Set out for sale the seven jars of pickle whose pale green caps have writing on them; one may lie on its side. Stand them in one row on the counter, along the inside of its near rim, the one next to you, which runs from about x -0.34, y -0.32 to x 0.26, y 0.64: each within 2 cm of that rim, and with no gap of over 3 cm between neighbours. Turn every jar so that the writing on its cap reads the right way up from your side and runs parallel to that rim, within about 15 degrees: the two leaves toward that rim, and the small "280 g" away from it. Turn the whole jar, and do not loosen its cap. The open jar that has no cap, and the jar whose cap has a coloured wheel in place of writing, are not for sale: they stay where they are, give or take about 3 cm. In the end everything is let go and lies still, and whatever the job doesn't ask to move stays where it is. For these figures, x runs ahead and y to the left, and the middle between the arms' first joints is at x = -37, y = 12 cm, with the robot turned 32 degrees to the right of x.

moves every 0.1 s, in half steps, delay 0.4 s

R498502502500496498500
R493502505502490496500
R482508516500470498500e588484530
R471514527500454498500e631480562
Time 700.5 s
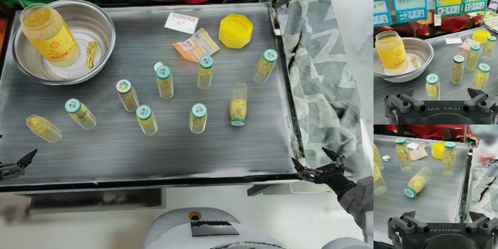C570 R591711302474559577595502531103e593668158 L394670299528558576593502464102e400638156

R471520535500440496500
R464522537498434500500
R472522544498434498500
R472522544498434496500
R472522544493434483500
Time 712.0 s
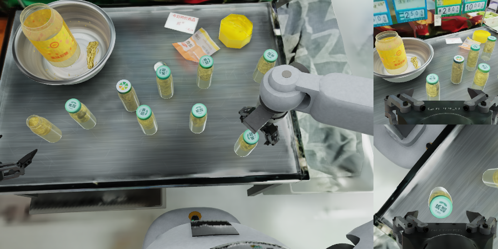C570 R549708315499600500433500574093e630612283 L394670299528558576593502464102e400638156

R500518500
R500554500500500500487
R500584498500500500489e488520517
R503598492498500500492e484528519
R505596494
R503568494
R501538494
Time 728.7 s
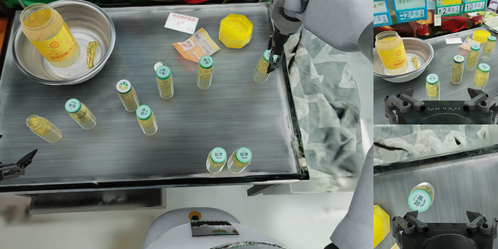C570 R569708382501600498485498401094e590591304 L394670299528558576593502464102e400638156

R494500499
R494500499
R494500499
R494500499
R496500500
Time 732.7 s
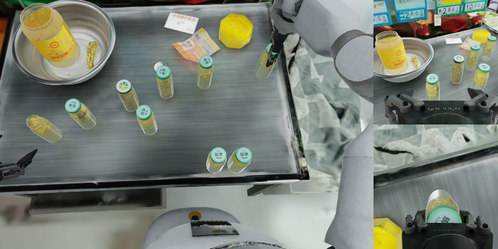C570 R573722392501600500479500402062e586610310 L394670299528558576593502464102e400638156

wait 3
R499500490500498500490
R498500480500496500490
R494498439500486500490
R491496405500478500490
R482496368498470502490
R479500352498466502490
R476500343496466502490
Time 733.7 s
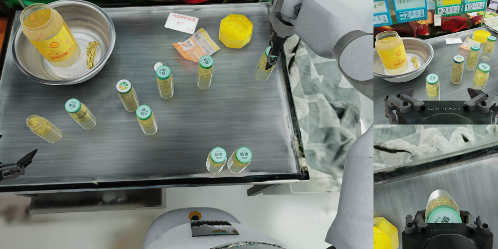C570 R573723388501600500482500402062e588607308 L394670299528558576593502464102e400638156

R476500343496466502490
R476498347498466502490e559460445
R476498347498468502490e555468447
R474498347498468502490
R476498347498466502490
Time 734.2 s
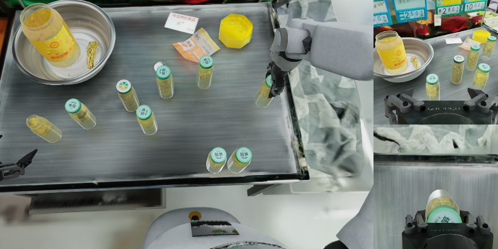C570 R570723357502600500509500400062e604589297 L394670299528558576593502464102e400638156

R478498349498468502490
R479500352498468502490
R483502382498474502490
R486506410498482502490
R492526457500492500490
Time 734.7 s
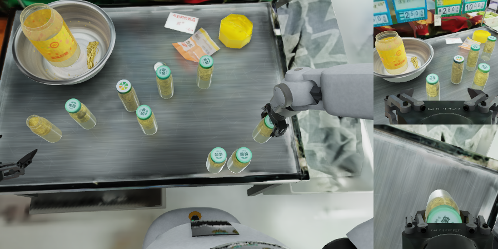C570 R566723321502600501538500407062e614581286 L394670299528558576593502464102e400638156

R496546480
R499540492
R498522496e484506519
R498510500500500502529e483494510
R500506500500498500529
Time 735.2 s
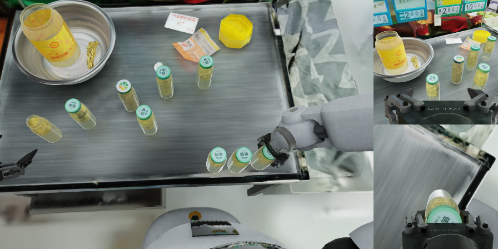C570 R563727300501600501552500415062e617580283 L394670299528558576593502464102e400638156

R500502500500500500525
R498500500500500500509
hold
hold
hold
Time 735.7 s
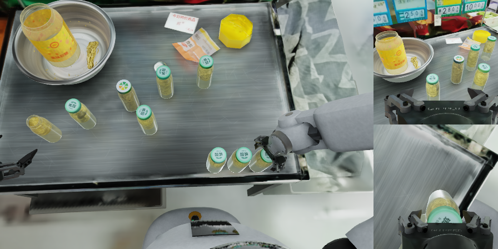C570 R563731299501600500553499415084e614582287 L394670299528558576593502464102e400638156

R498490498 L502504504496506500500
R498480498 L503508508492512499500
R508438501 L503530532479534508500e407416578
R516402499 L507550553470554517500e371400639
R557390509 L507566573463570529500
R595396513 L504572583463576535500
R617430517e538448373 L508572591468574541500
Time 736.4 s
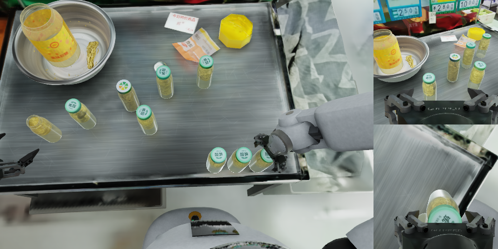C570 R563728299501600499553499415089e614579284 L395672301535562570590501456102e394635163

R621458519e523466402 L506572591474572546500
R589482510502504498505 L512570591480556546500
R550492507502504500505 L514572594483538549500
R516496499 L513566580488518545500e531476643
R508498503e492492499 L518560572490504539500e539464626
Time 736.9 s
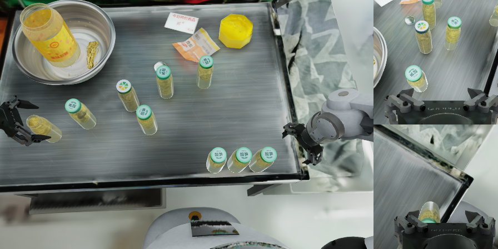C570 R582706301501600499554499416089e623564258 L399691319539590519542501409102e369620213

Re489492505 L498538544493500528500
L500520522497500514500
L493506509499498506500
L502502504e505486509
Le502488504
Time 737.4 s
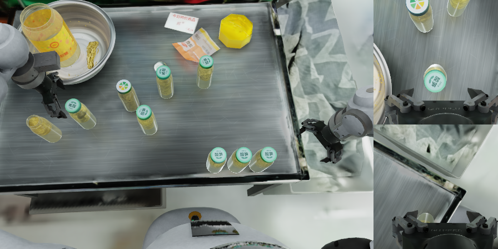C570 R592704302501600501553500415094e625562251 L403708339504600501519500402102e373617253

hold
hold
hold
hold
hold
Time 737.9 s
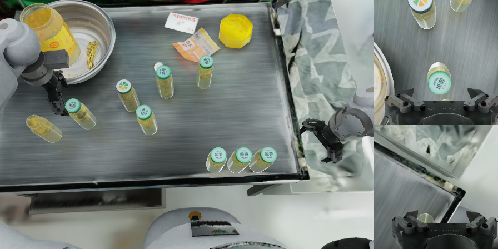C570 R592704302501600500553500415094e624561251 L403709341500600500519500402102e375615257

L500508500500500500493
L502516500500500500493
L502552498498500500480
L500582496498500500484e508502517
L497596492498500500488e510502521
L492592495
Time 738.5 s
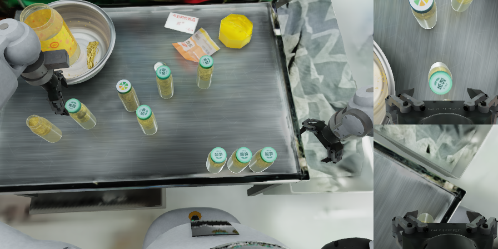C570 R592704302501600500553500415094e624561251 L402710341500600500519500402098e376616258

L496562498
L498534496
L500510502500498500460
L500504500500498500460e503488506
L500500500500500500460e502488504
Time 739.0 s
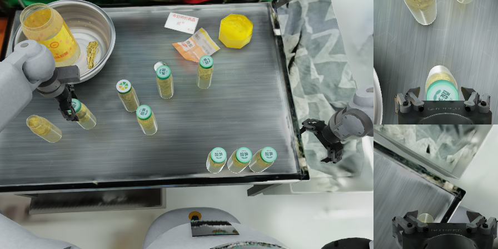C570 R592704302501600500553500415094e624561251 L403729341500600500519500402080e377618262

L498500500500502502460
L500502500500500502460
L500502500500500500460
L500486498
L500470498
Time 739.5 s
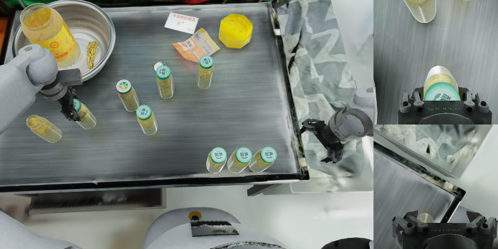C570 R592704302501600500553500415094e624561251 L403732341500600499519499402062e378617263

L500454504
L501448506
L502466504
L502486504e500486498
Le502488502
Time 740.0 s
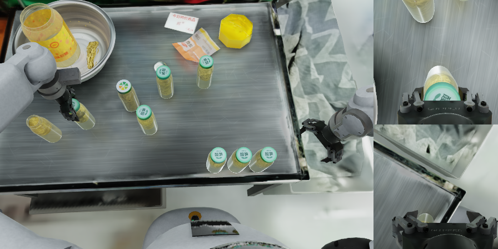C570 R592704302501600500553500415094e624561251 L402729340500600498519499402062e378616263

L502496504
L504496504
L504496504
L502496504
L502498504
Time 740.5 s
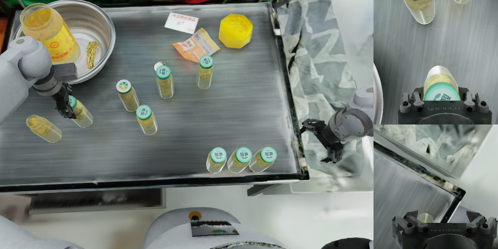C570 R592704302501600500553500415094e624561251 L402724340500600499519499402062e377614262

hold
hold
hold
hold
hold
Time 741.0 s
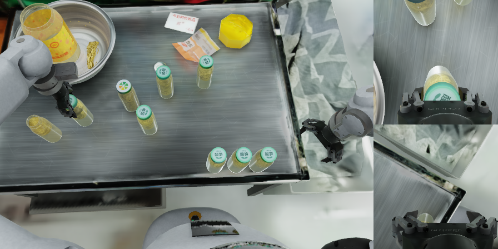C570 R592704302501600500553500415094e624561251 L403724341500600499519499402062e378613262

L504500496500506500490
L509500493500512500490
L530500475500538500490
L550500456500562500490
L570500440498580500490
L574500435498588500490
L577502431498590498490
L575502431498590498490
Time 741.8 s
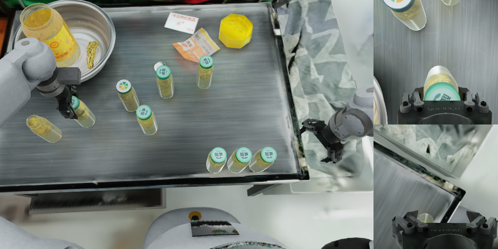C570 R592704302501600500553500415094e624561251 L406724338499600500499500400062e377613260

L575500431500590500490
L575500431500590500490e499488492
L577500431498590498490e500488500
L576500433498590500490
L580500437498590500490
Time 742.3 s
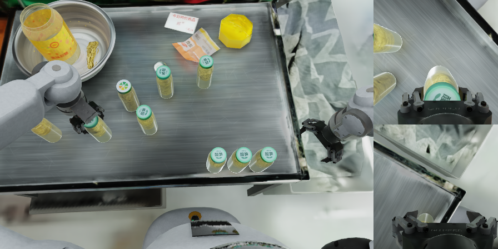C570 R592704302501600500553500415094e624561251 L423724323499600500428499431062e375611256

L582500437498590500490
L580502441498590500490
L584502443498590498490
L585500450498588498490
L575498453498588502490
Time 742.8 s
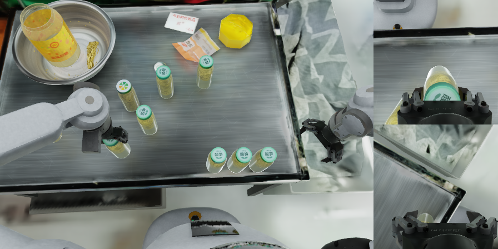C570 R592704302501600500553500415094e624561251 L440723308499600501400499507062e377607258

L555504467500566504490e584426570
L540510476500546502490
L521530488498524500490
L509548489498508500490e546496542
L500540496e551480537
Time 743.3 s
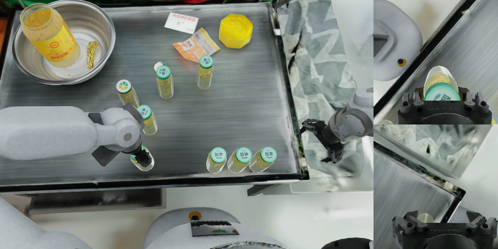C570 R592704302501600500553500415094e624561251 L461723297501600501435500576062e391592274

L494522499
L498510504500500500528
L500506500500500500528e537472513
L500504498500500500525e537470513
L494502499500500502509
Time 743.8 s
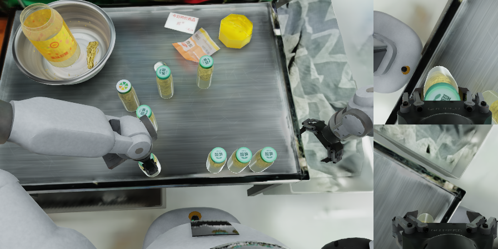C570 R592704302501600500553500415094e624561251 L465731295500600500448500585062e403587284

L496504496
hold
hold
hold
L500490500
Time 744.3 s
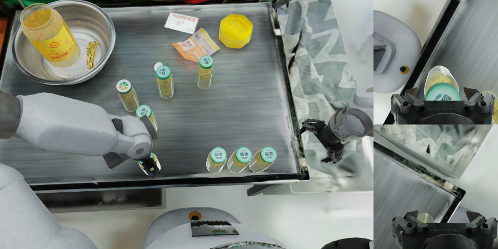C570 R592704302501600500553500415094e624561251 L465732295500600501448500585089e408584286

L500480500
L503440506502498498500e519428468
L509406509503496494500e519400442
L528402549511490485500
L543414578518480476500
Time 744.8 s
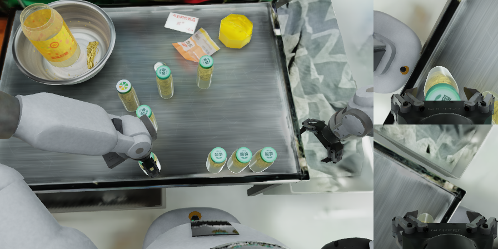C570 R592704302501600500553500415094e624561251 L464731296500600501447500585089e407582284

L562446610527472466500e478490472
L571476629531468465500e487520507
L565498628526468474500
L569502629522468478500
L570502631515468489500
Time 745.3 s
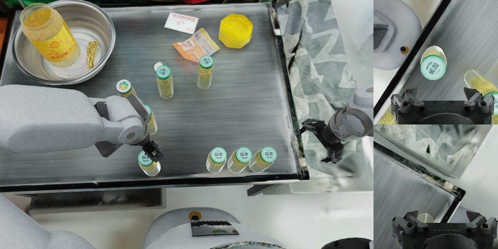C570 R592704302501600500553500415094e624561251 L472711308514598511438500578089e406569274

L568504631506466497500
L576498639504468498500
L571498641502468498500e586544568
L571496643504466500500e587554562
L569496641504466500500
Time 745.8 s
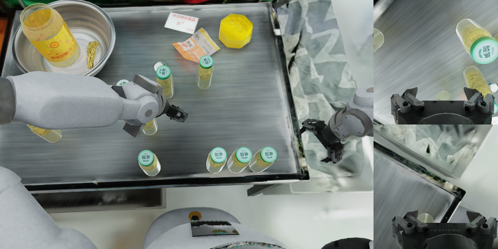C570 R592704302501600500553500415094e624561251 L490710340524590535417500556089e413577285

L569496629502470498500
L557496622502472498500
L535494584502480500500e542562526
L518494548502490500500e507552517
L508498517
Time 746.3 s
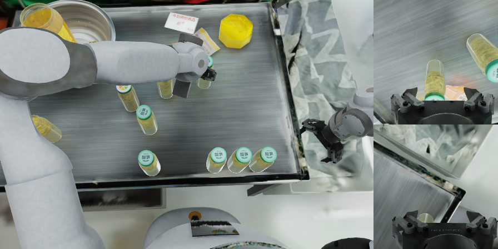C570 R592704302501600500553500415094e624561251 L509711372512590541405499530089e436588301

L503498506
hold
hold
L504500498
L504500498
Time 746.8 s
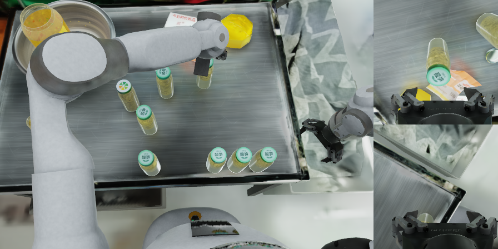C570 R592704302501600500553500415094e624561251 L515711387507590543402499518089e445599306

L502500498
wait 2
L500510498
L502518496
L500554498500500500491
L500582500500500500491e495572512
L494600497500498500492e497586512
L498594500
L496560504
L498532502
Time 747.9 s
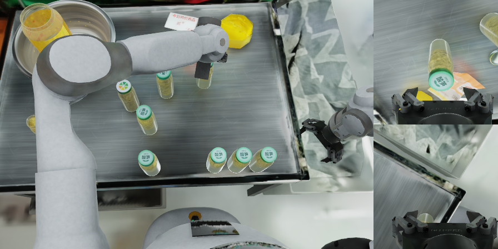C570 R592704302501600500553500415094e624561251 L516718387508590544402499519085e446603307

L499508506502500500460
L498504502500500500460
L498500502500500500460
L498500502500500500460
L498500502500500500460
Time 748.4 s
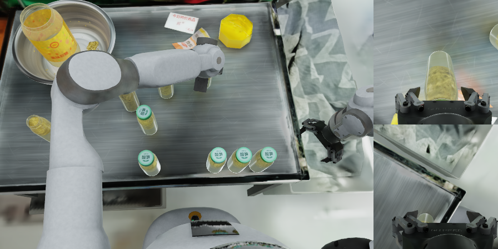C570 R592704302501600500553500415094e624561251 L516734386508590544402500518074e447616308

L498500502500500500460
L498484502
L498470502
L500452504e482484496
L504444504e478484496
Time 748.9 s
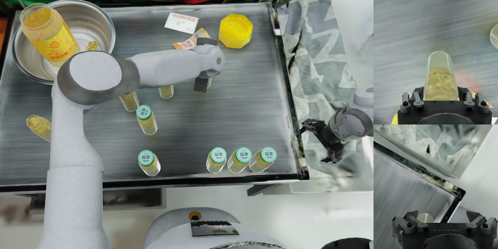C570 R592704302501600500553500415094e624561251 L516734386508590543402500518062e447616308

L506464503
L504484502
L500496502
L500494502
L500494502
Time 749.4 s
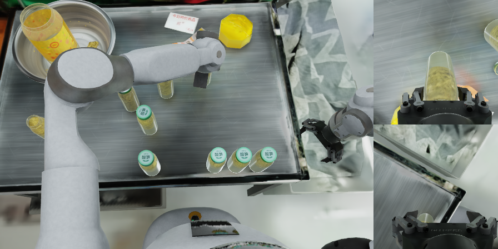C570 R592704302501600500553500415094e624561251 L515727386507590543402499518062e444614308

L500494504
L502494504
L502496504
L500496502
hold
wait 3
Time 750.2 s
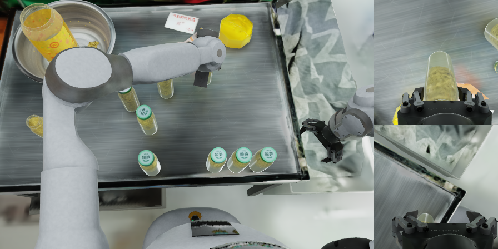C570 R592704302501600500553500415094e624561251 L515726386508590543402500518062e444613308

L499500490500506500490
L500502482500512500490
L494502439500534500490
L489504403500556502490
L482508366496570502490
L486508348496578502490e405464463
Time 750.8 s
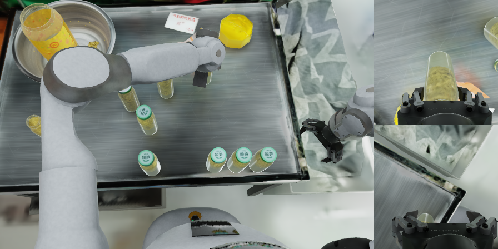C570 R592704302501600500553500415094e624561251 L515725386509590544402500521062e441612307

L482508346496580502490e415464460
L484506344496580502490
L482504348496578502490
L483504352496578500490
L485504354496578500490
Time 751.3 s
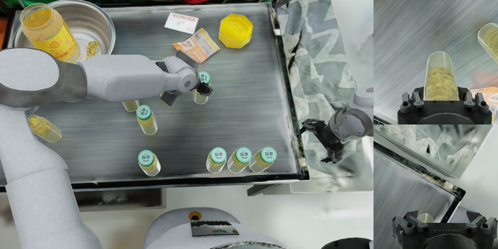C570 R592704302501600500553500415094e624561251 L512725361531589533429498571062e423603301

L485504354498578502490
L487502358498576502490
L489502358496576502490
L492506391498558502490
L493512419498540500490
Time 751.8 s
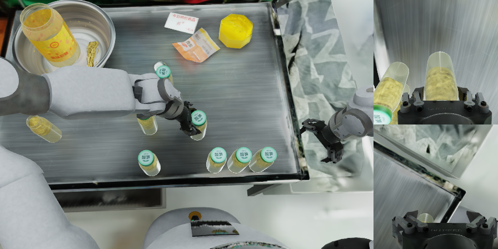C570 R592704302501600500553500415094e624561251 L508725324544590503496498600062e413594294

L496532455498520500490
L498550480498506502490
L497542494
L498524498
L500512498498500500528
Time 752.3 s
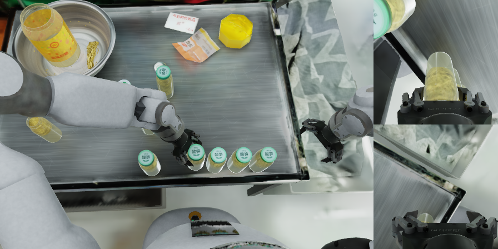C570 R592704302501600500553500415094e624561251 L507727298540590481547498589062e417589294

L498508496498500500528
L496506498498500500525
L496506498498500502509
L494506497
L496506496
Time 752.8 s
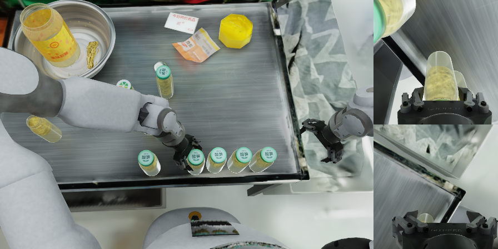C570 R592704302501600500553500415094e624561251 L507733297539590479548499588072e419594297

L496504496
L498504498
hold
hold
hold
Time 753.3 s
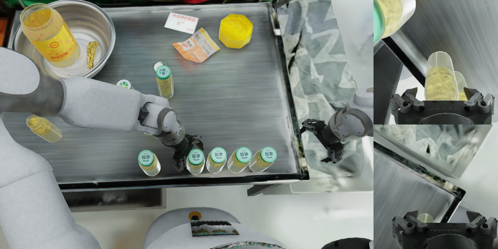C570 R592704302501600500553500415094e624561251 L507733297539590479548500588089e419594297

hold
L500490500
L500478500
L496438504502496500500
L493404507502492500500
L471398529505476507500
L447406547507460515500
L428442560506446521500
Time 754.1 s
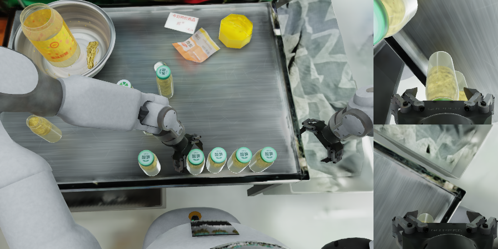C570 R592704302501600500553500415094e624561251 L506730297538590479547501588089e418591295

L419474569506436523500
L411492572502434524500
L413494576500434524500
L410494584498434524500e538464499
L410494584494434524500e559456509
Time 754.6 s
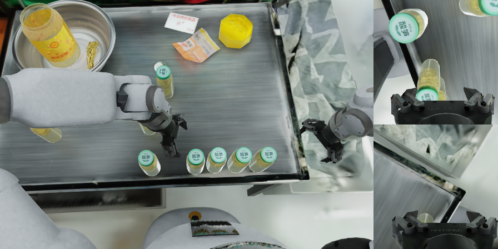C570 R592704302501600500553500415094e624561251 L493711309531595495513500599089e409576282

L414494584494440524500
L422494579494446520500
L451496554495466512500e555480517
L473498532499482506500e559472509
L486496517502492504500
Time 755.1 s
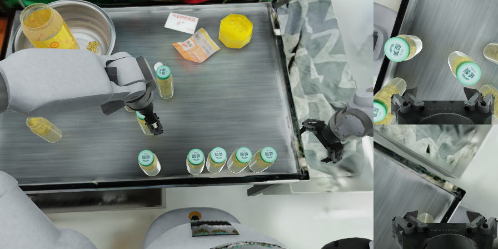C570 R592704302501600500553500415094e624561251 L470710326509600503454502589089e414569280

L493498507
L500498504
hold
hold
L500506502
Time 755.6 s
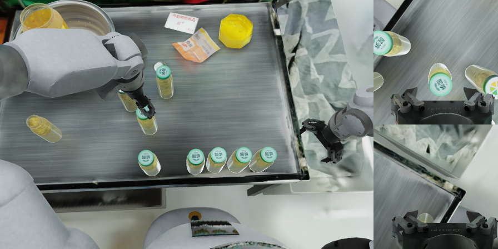C570 R592704302501600500553500415094e624561251 L461710334501600500435500576089e424566283

L500514502
L502552500500500500491e544510528
L500582500500500500491e554526543
L494594495498502502492
L494592499
L500564500
L498534500
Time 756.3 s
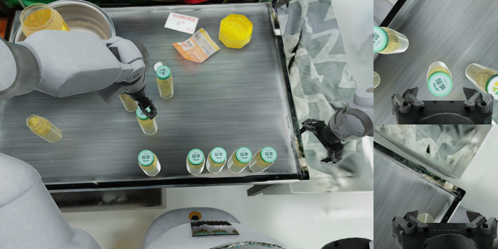C570 R592704302501600500553500415094e624561251 L461716335501600501435500576084e427568286

L502510504500500500460
L502504502500500500460
L502502500500500500460
L500502500500500500460
L500502500500500500460
